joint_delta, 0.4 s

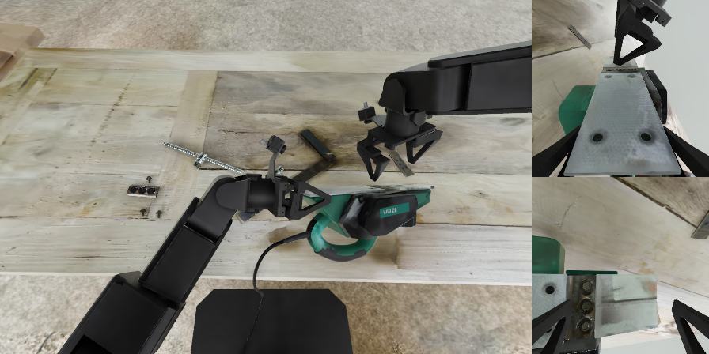R joints -84 40 117 -96 -101 -29 78, 484 -247 125, -37 -16 -92, 42 -91 0, 99. L joints 4 -8 -29 99 69 -14 -59, 414 -73 132, 7 -97 -24, -56 -24 79, 74. Torso joints 40. Base. Camera 217 24 547, 50 0 -87, 0 -100 0

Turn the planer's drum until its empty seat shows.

R493496513481496480485501 L499498501499500503499491 B500500500
